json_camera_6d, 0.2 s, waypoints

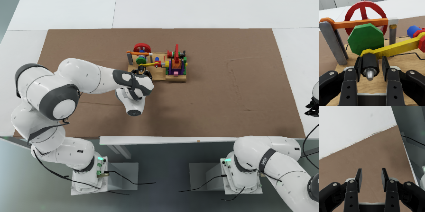R 736 20 972, 4 42 91, -42 83 -37, 38. L -104 -225 1181, 6 -76 65, 99 12 6, 36. Camera 1049, -2 -42 -91
{"right": {"position": [0.736, 0.020, 0.972], "rotation": [0.909, 0.363, -0.205, -0.415, 0.833, -0.366], "gripper": 0.038}, "left": {"position": [-0.104, -0.225, 1.181], "rotation": [0.120, -0.645, -0.755, 0.991, 0.120, 0.055], "gripper": 0.036}}

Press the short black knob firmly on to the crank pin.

{"right": {"position": [0.736, 0.020, 0.973], "rotation": [0.909, 0.363, -0.206, -0.415, 0.833, -0.366], "gripper": 0.038}, "left": {"position": [-0.103, -0.221, 1.177], "rotation": [0.065, -0.650, -0.757, 0.997, 0.075, 0.021], "gripper": 0.036}}
